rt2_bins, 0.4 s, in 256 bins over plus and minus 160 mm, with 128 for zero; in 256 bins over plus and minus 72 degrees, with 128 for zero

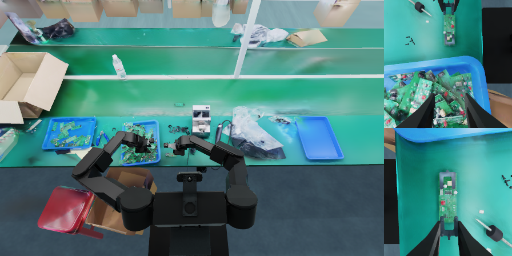R 409 86 42, 0 35 -94, 100 0 0, 20. L 407 251 103, 1 -50 -87, -100 -1 0, 36. Camera -109 6 1281, 49 -2 -87, -1 -100 2

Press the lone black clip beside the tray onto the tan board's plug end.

0 127 129 123 128 128 128 217 128 128 128 128 128 128 162
